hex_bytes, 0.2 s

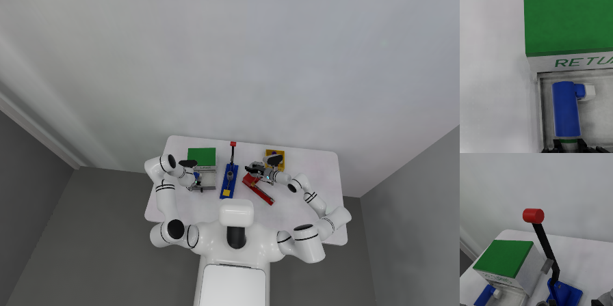R 115 1172 599, -54 63 56, 84 36 40, 45. L -214 1333 561, -4 97 25, 100 4 1, 21. Camera 1379, 0 86 51, 100 0 0

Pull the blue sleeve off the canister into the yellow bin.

7EC74686C8D77B98C748B7C38416917D3829814DB9
